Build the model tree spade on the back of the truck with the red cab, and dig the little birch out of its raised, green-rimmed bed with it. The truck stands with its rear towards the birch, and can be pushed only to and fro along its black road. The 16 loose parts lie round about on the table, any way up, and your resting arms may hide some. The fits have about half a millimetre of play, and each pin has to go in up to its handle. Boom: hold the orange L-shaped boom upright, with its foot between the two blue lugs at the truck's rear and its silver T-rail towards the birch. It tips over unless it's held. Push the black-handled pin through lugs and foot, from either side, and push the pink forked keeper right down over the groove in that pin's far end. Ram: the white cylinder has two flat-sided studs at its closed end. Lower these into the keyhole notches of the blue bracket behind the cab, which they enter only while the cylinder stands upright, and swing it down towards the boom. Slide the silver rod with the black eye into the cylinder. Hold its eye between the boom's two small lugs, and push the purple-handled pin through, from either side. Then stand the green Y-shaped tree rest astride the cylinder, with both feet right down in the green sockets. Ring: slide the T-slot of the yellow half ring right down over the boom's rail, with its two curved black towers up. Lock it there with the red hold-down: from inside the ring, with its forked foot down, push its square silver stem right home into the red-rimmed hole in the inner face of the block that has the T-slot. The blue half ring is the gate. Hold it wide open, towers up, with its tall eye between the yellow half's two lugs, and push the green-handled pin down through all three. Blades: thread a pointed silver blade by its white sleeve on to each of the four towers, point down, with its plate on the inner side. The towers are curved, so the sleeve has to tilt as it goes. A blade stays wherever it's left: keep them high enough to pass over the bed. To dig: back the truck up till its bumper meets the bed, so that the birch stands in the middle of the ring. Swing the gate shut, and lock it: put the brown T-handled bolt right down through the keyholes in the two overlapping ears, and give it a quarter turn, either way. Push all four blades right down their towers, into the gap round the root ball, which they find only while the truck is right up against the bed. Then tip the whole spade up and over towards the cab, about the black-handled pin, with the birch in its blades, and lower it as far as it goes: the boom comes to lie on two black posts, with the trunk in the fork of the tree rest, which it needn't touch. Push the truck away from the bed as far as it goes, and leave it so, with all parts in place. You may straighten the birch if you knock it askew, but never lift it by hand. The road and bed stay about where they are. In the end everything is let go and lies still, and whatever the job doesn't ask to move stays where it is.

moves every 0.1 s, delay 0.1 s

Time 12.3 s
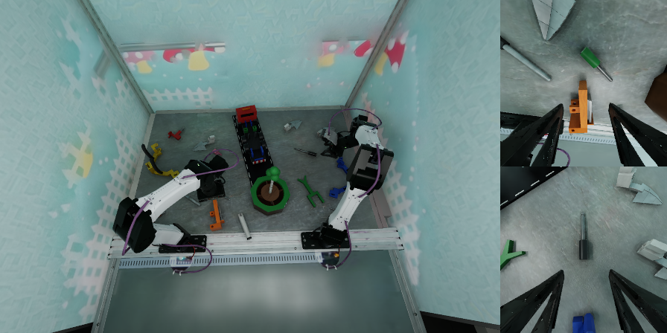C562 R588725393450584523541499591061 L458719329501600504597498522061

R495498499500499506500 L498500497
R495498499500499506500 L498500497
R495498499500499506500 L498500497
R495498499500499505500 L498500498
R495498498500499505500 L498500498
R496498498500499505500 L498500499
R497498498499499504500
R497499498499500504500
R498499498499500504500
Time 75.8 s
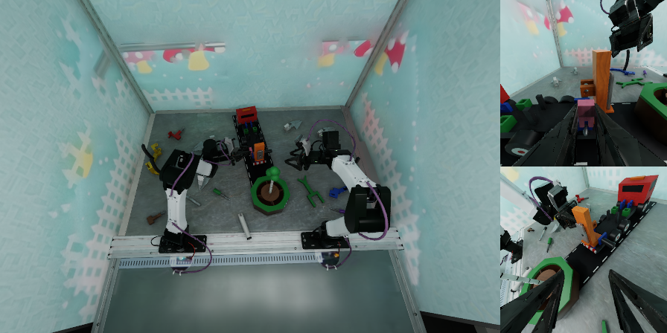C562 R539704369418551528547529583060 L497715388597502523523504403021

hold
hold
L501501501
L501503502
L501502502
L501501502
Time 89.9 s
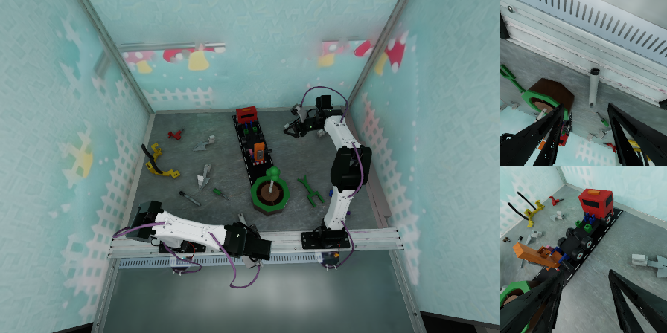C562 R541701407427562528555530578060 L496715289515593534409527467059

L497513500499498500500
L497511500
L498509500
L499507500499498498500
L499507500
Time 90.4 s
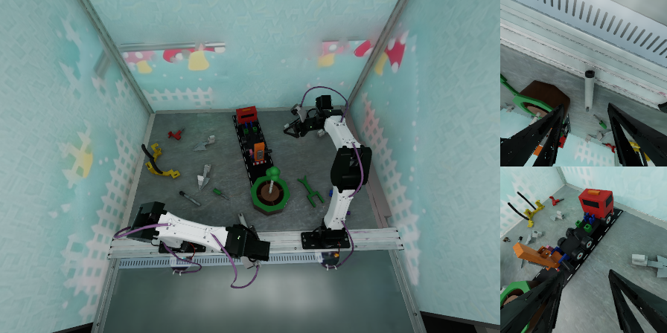C562 R541701407427562528555530578060 L494719290513593534409524467059

L499507500499498499500
L499508501
L499506501
L500504501
hold
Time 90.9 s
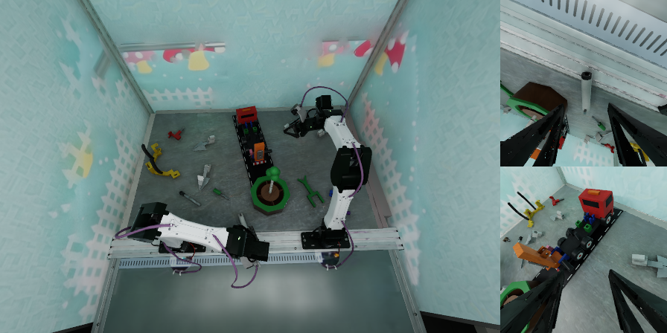C562 R541701407427562528555530578060 L493721290511593534409523467059

hold
hold
hold
hold
hold
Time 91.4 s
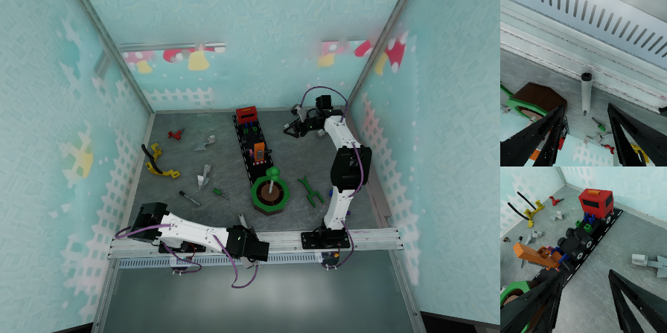C562 R541701407427562528555530578060 L493722290512593534409524466059

L500498499
L500498499
L500498499
L501508501500501499491
L502517503500502499491
L503525505501502498475
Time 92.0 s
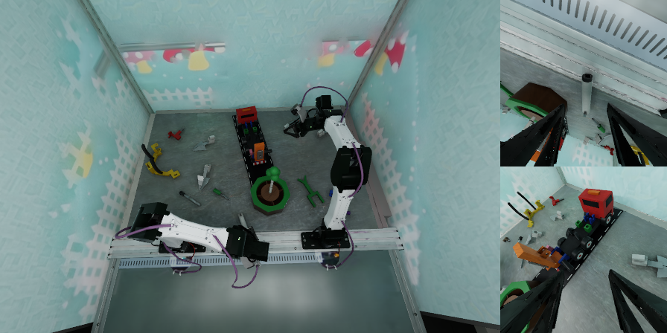C562 R541701407427562528555530578060 L493723290512593534409525466054

L506525506501503498481
L508519505501503498488
L509516505501503498500
L509514505502503499500
L506511505
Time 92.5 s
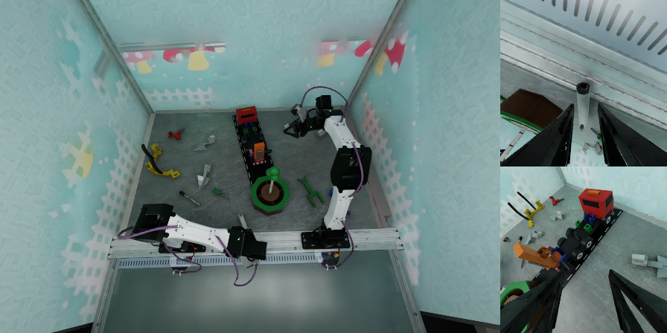C562 R541701407427562528555530578060 L493731291514593534410526466032

L505511506
L504509506
L504510507
L503510507
L503511507
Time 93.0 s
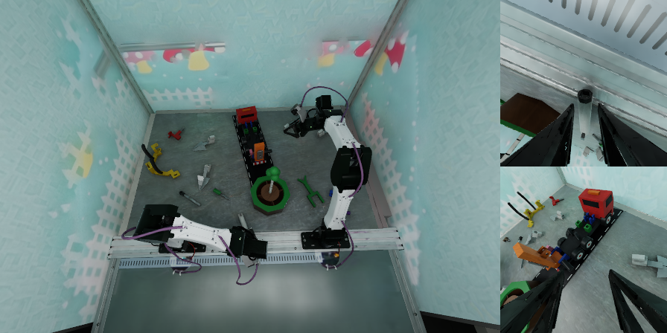C562 R541701407427562528555530578060 L494735292515593534410527467032

L502508506
L502505505
L501503504
L501502504
L500502504
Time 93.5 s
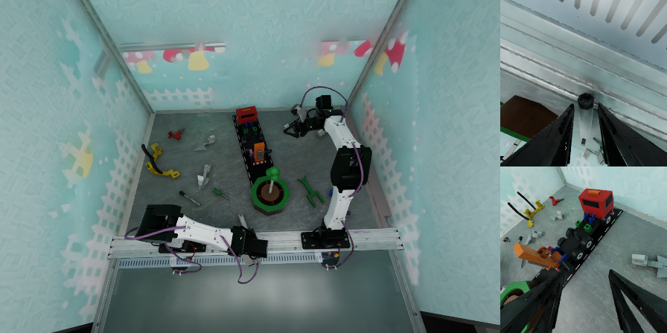C562 R541701407427562528555530578060 L495737292516593534410528467032

L500502504
L500502504
L499502504
L500502504
L499502504
L499502504
L499502504
L500502504
L499502504
L500502504
L500501503
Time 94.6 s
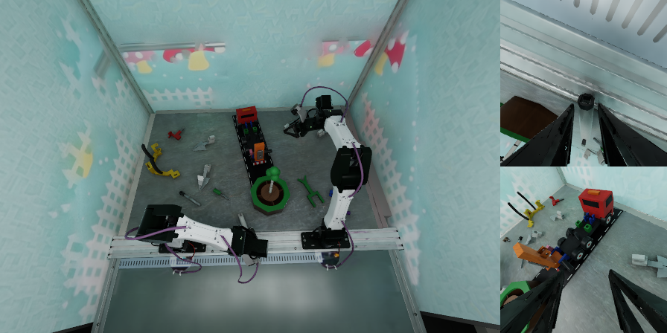C562 R541701407427562528555530578060 L495737293516593534409527468032

L500501503
L500501503
L500501503
L500501503
L500501503
L500500503
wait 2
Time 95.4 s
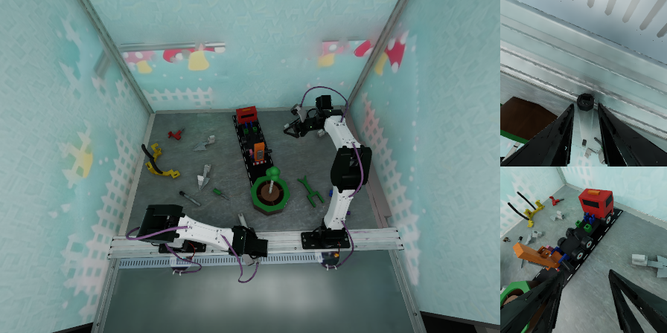C562 R541701407427562528555530578060 L495737293515593535409526469032

L501499500500500499468
L501499500500500499468
L500499500500500499480
L500499500500500500480
L500500500500500500480
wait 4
L502487499
L505475499499500499490
L519458494497503496490
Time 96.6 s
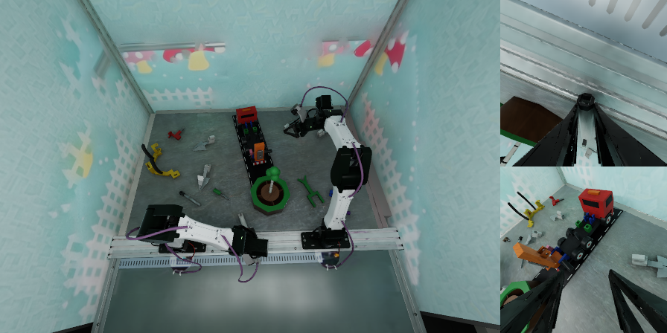C562 R541701407427562528555530578060 L495737293515592535409527469021

L534443490495505491490
L545434486492506488490
L547433484490507487490
L544434485488506487490
L542437486488506487490
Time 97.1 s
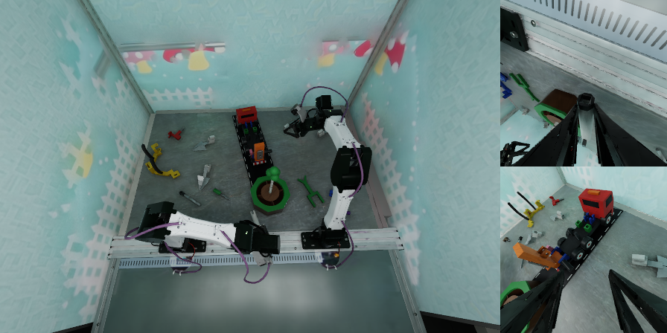C562 R541701407427562528555530578060 L510718291528591530412537471021

L541439488487505487490
L541440490486504487490
L541439495484503486490
L540437498483501485490
L539436504482500483490
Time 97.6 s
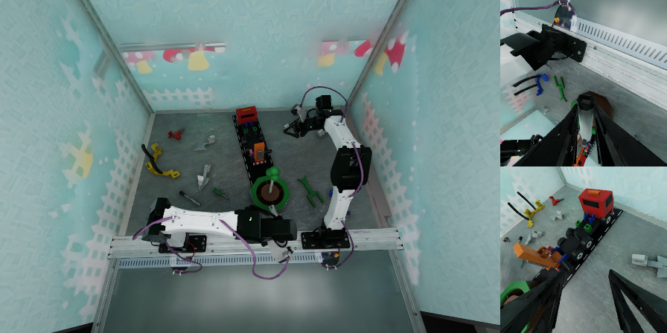C562 R541701407427562528555530578060 L527695291546587518420550467021

L538435507481498482490
L536438514480497481490
L534439520479495481490
L531444526478493481490
L528446530477492481490
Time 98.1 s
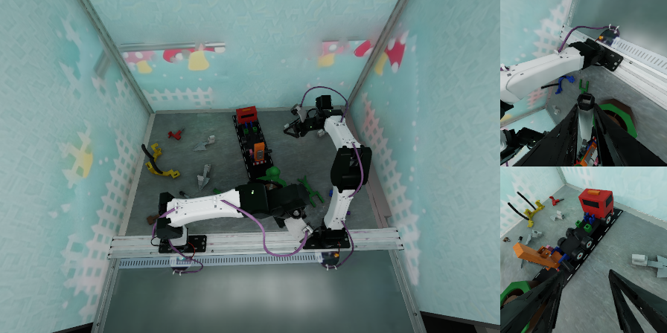C562 R541701407427562528555530578060 L540675300562578509433559455021

L523454529478492482490
L518459527479493483490
L515464523481494484490
L514465524482495484490
L514464527483494483490
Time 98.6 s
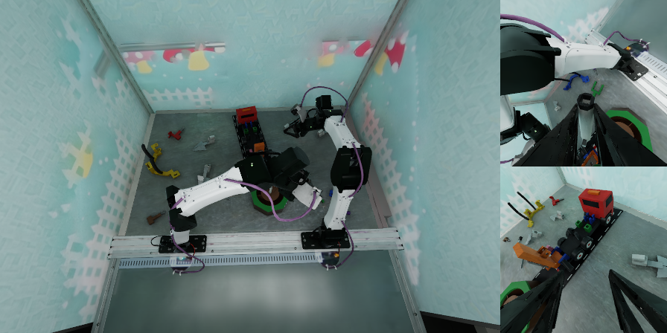C562 R541701407427562528555530578060 L547664317573568506451557434021

L514463530484494482490
L512464533485494482490
L511464533485494482490
L510465534486494482490
L509468522489497484490
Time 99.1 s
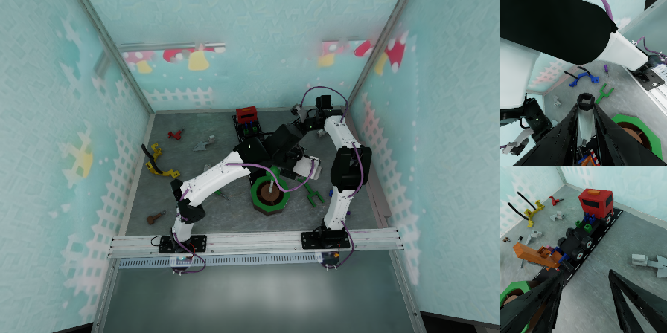C562 R541701407427562528555530578060 L549659335580560507469549419021

L507470522490497484490
L505471523490497484490
L504469531489496483490
L505470526492497484490
L503472527492497484490
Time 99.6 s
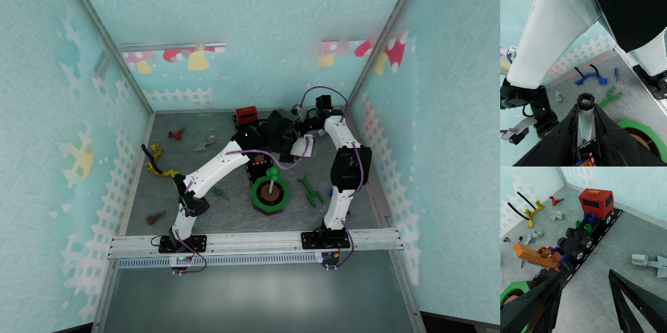C562 R541701407427562528555530578060 L548658349584554509483541410021

L502474525492498485490
L500474531492497484490
L502475523494498486490
L498478527494497486490
L497476526494498485490
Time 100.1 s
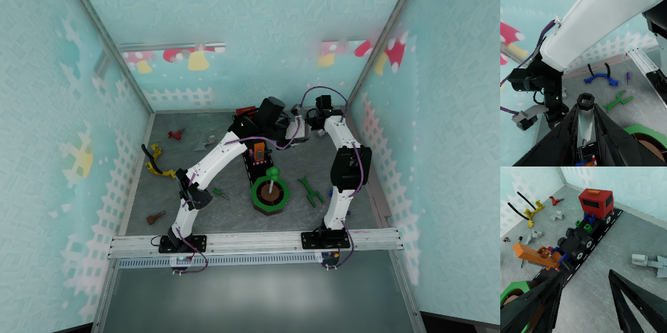C562 R541701407427562528555530578060 L546658363586549513495534406021

L495474531494497484490
L498476524495499486490
L496480526495498486490
L495479525495499486490
L492478529495498485490
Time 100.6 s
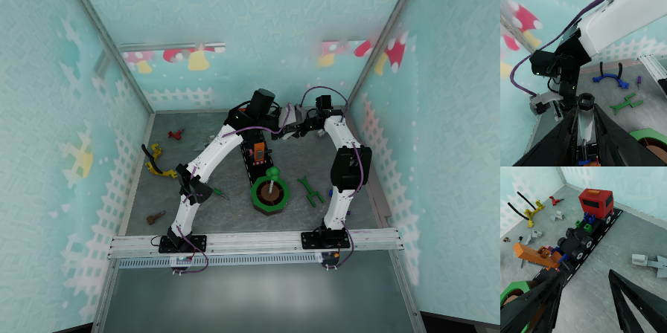C562 R541701407427562528555530578060 L541659377588545519507526404021

L495480522496500487490
L493484526496499487490
L492483525497499487490
L489479528498498486490
L492480521499500487490
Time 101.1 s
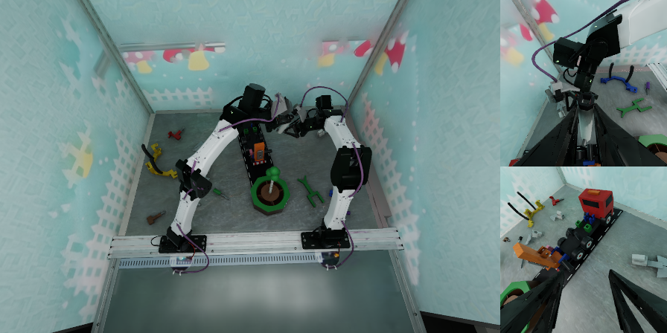C562 R541701407427562528555530578060 L536661389589540523517518403021

L490486523498499488490
L490490524498499488490
L487492527497499488490
L491492521498500489490
L489495523498500490490
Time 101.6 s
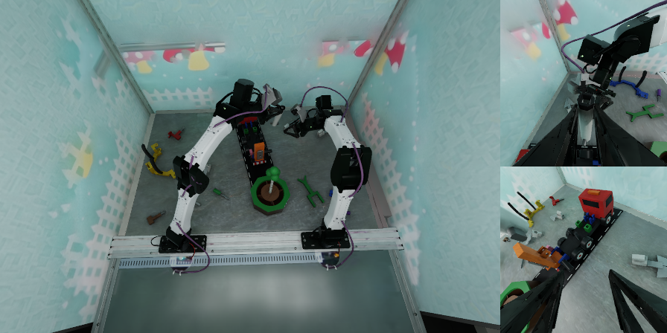C562 R541701407427562528555530578060 L528662402589534530527512405021

L488495523498500490490
L485495526498499489490
L489494519499500490490
L485495521500500490490
L485495520501500490490
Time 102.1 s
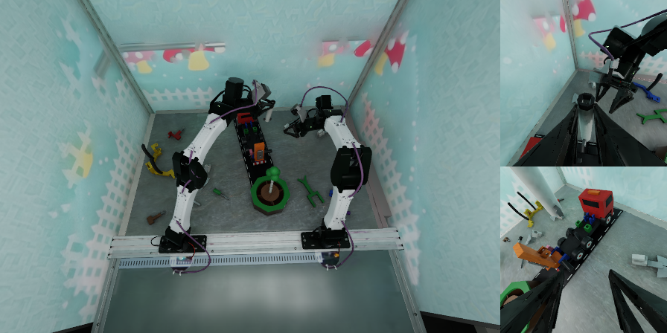C562 R541701407427562528555530578060 L519667414588531536536506407021

L483497523501500489490
L488497518501501491490
L485500519501500491490
L485501519502500491490
L481502520503500490490
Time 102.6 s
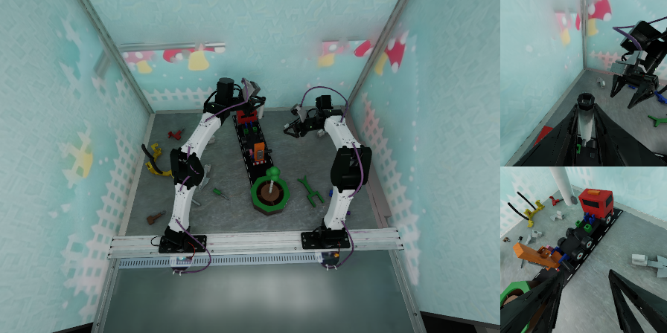C562 R541701407427562528555530578060 L511672424587528541542501409021

L486497515504501491490
L484501516505500492490
L485503515506500492490
L485505514506501492490
L486506512507501493490
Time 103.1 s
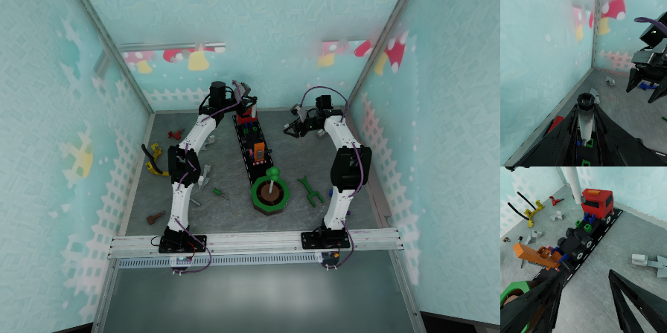C562 R541701407427562528555530578060 L502679431585524546548499412021

L488503510508502493490
L493500505508502494490
L498496502508503494490
L502495499507504495490
L503493498507504495490
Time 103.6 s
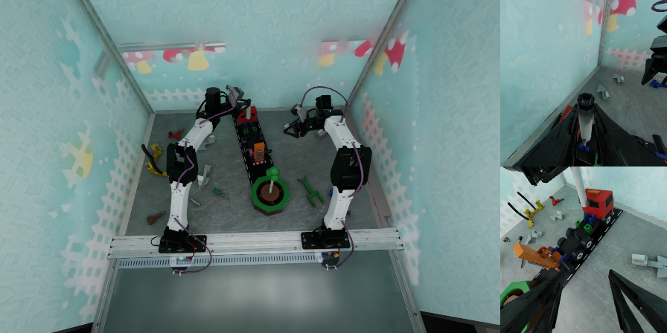C562 R541701407427562528555530578060 L495687436584521551552500415021

L503494497506504495490
L502496497505504496490
L502495496505504496490
L503493496505504496490
L504493495505505496490
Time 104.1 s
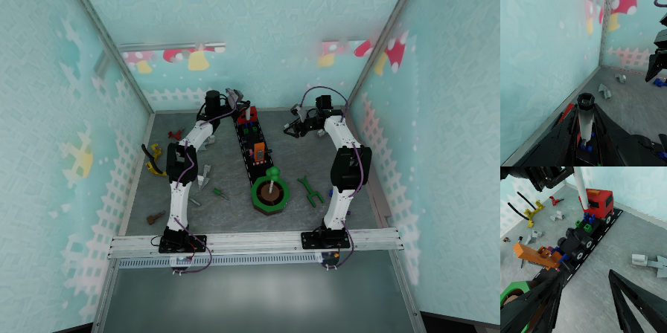C562 R541701407427562528555530578060 L494691437583519552553501415021

L504491495505505496490
L505488495505505496490
L505488495504505496490
L505488495504505496490
L505488495503505497490
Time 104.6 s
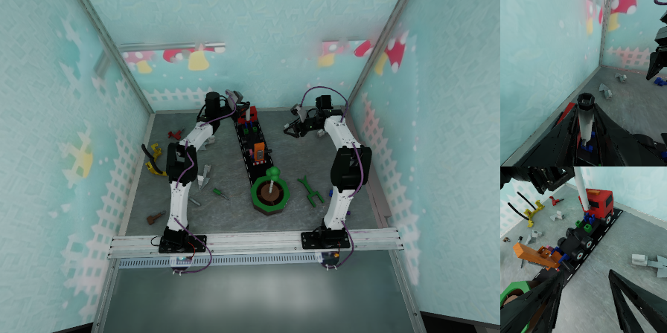C562 R541701407427562528555530578060 L494692437584518552552502415021

L505488495503504497490
L505489495503504497490
L505489495503504497490
L504489495503504497490
L504489495503504497490
L505489495503504497490
L505488496503504497490
L504488496503504497490
L505488496503504497490
L504488496503504497490
L505488496503504497490
L505488496503504497490
L505488496503504497490
L504488496503504497490
L504488496503504497490
L504488496503504497490
L504488496503504497490
L504488497503504497490
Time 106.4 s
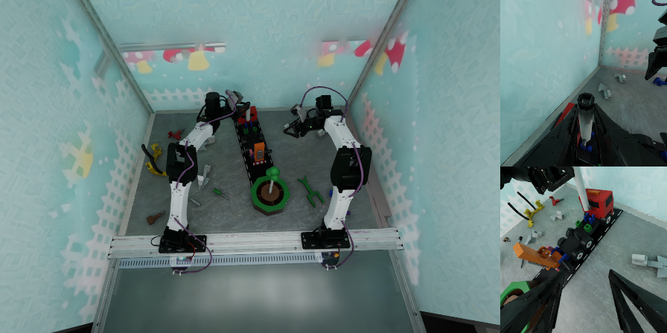C562 R541701407427562528555530578060 L494692437584518551552502414021

L504488497503503497490
L503488497503503497490
L503488497503503497490
L503489497503503497490
L503489497503503497490
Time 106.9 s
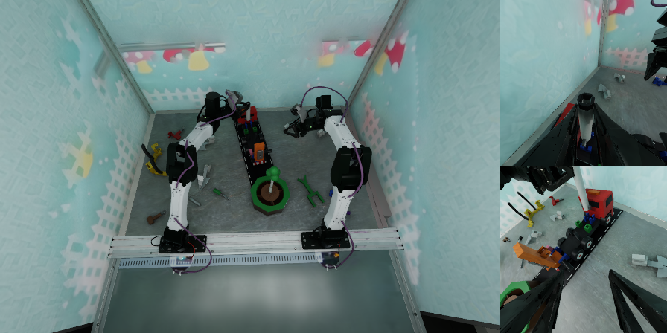C562 R541701407427562528555530578060 L495691436584518551551502414021

L503489497503503497490
L503490497503503497490
L503490497503503497490
L503491497502503498490
L503491497502503498490
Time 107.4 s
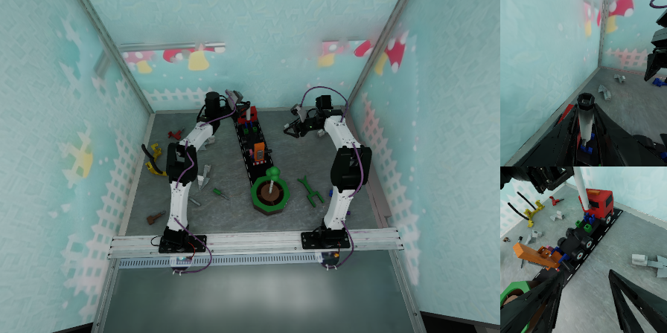C562 R541701407427562528555530578060 L495691437584517551551503414021

L503492497502503498490
L503492497502503498490
L503491497502503498490
L503491496502503498490
L503492497502503498490
L503492497502503498490
L503492497502503498490
L503492496502503498490
L503491497502503498490
L503492497502503498490
L503492498502502498490
L502492498502502498490
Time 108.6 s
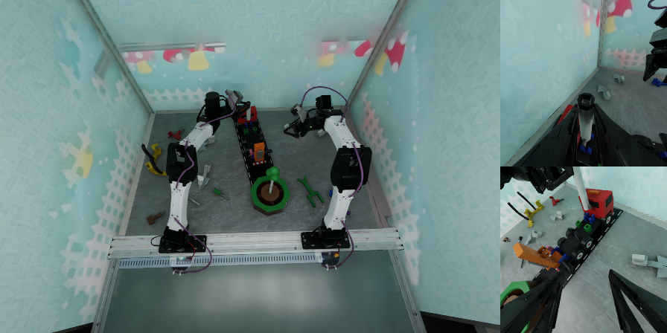C562 R541701407427562528555530578060 L495691436585517550551503414021

L502492498502502498490
L502492498502502498490
L502492498502502498490
L502492498502502498490
L502492498502502498490
L502493498
L501494499
L501496500
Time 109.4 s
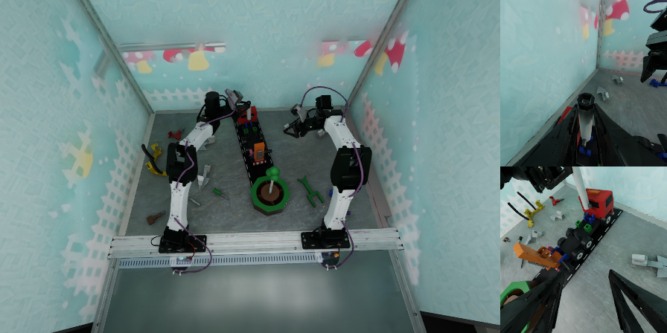C562 R541701407427562528555530578060 L495689436586515549549503413021

L500497500
L500497500
L500497500
L500501500
L499504500
L499508500
L498512500499500500490
L498516500
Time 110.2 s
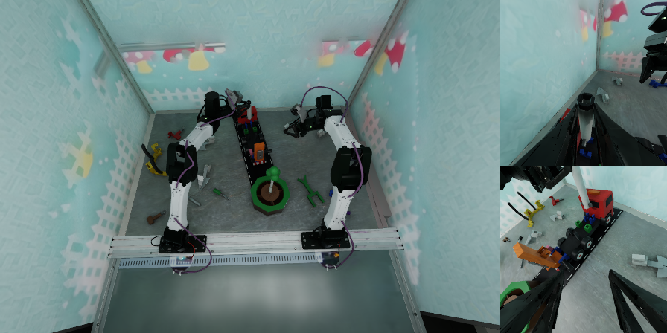C562 R541701407427562528555530578060 L495689436586513549549504413021

L498516500
L498517500497500500490
L498518500
L499515500
L499514500
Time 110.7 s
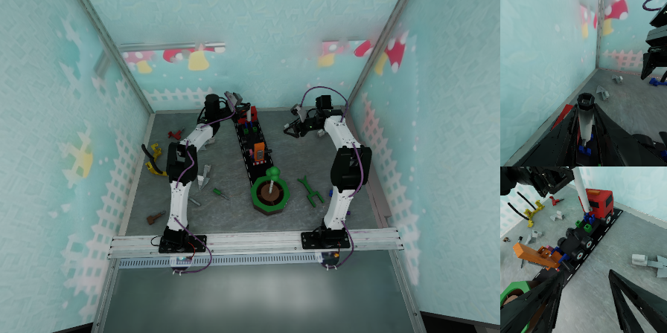C562 R541701407427562528555530578060 L495693436586514549549503413021

L498514500
L499513500
L499512500
L499510500
L499508500
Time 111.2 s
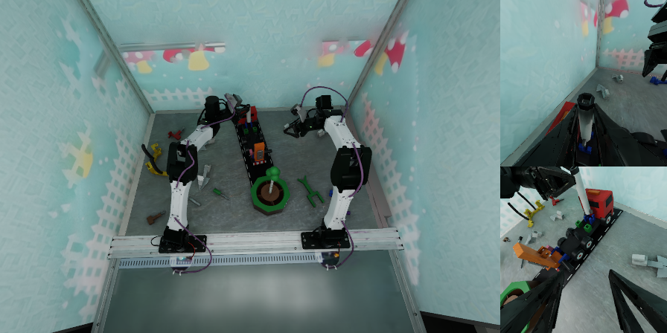C562 R541701407427562528555530578060 L495695436586514549549502413021

L499507499
L499507500
L500507499
L500507500
L499507500
L499507500
L499507500
L499507500
L499507500
L500507500
L500506499
L500505499
L500502499
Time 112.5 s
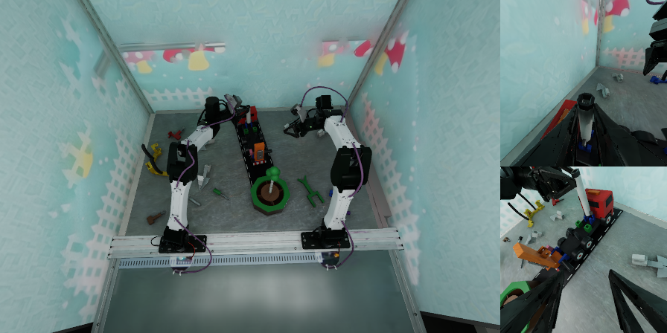C562 R541701407427562528555530578060 L494697436586514548549502413021

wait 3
L500502500
L500505500
L501508500
L501510500
L501511501
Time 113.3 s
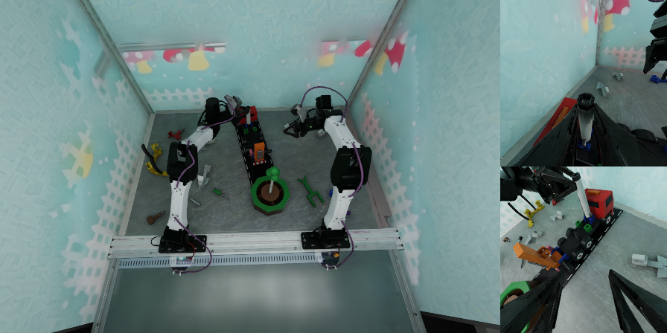C562 R541701407427562528555530578060 L494698436586515548549501413021

L501511501
L501508500
L500505500
L500502500
hold
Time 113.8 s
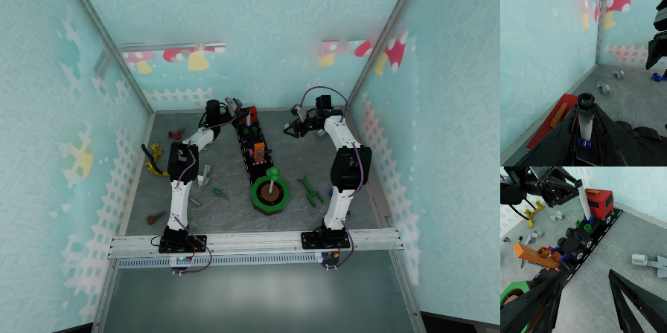C562 R541701407427562528555530578060 L494701436586515548549501413021

hold
L501505500
L501510501499500501490
L500515500497500501490
L500519500495500502490
L500515499496500502490
L500518499494500502490
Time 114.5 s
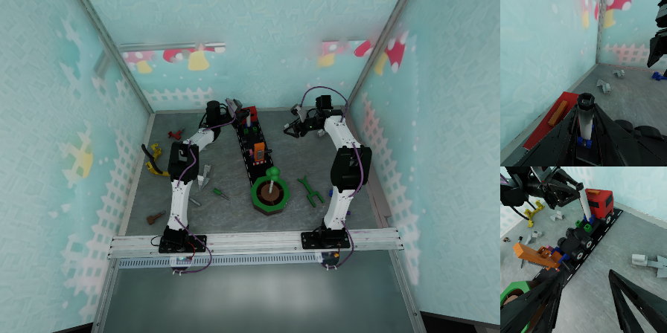C562 R541701407427562528555530578060 L494703436586515548549501413021

L500521498493500502490
L499524498492499503490
L499526498492499503490
L499529498491499503490
L499531497490499503490
L499532497490499503490
L499532497490499503490
L499532497490499503490
L499532497490499503490
L499532497489499503490
L499531498490499503490
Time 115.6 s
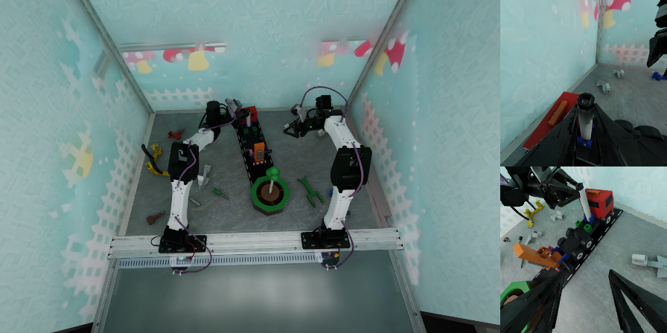C562 R541701407427562528555530578060 L494703436586515548549501413021

L499531498489499503490
L499531498489499503490
L499531498489499503490
L499531498489499504490
L499531498490499504490
L499527500488499502490
L498522503486499501490
L498519506484499500490
L498515508484499500490
L498512508484499499490
L498509509485499499490
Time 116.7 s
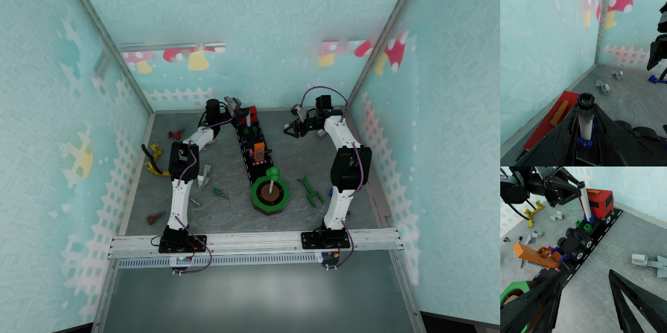C562 R541701407427562528555530578060 L494703437587516546548494412021

L499507507487499499490
L499506506490499500490
L500506503493499501490
L500505502495499501490
L500505501496499501490
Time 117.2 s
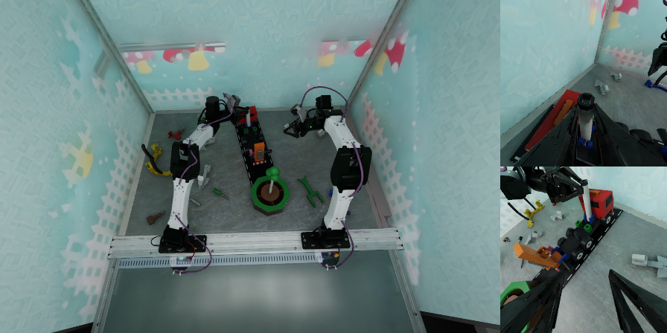C562 R541701407427562528555530578060 L493703440587518545548484414021

L500505501496499501490
L500505501496499501490
L500505501496499501490
L500505501496499501490
L500505501496499501490
L500505501496499501490
L500505500497499501490
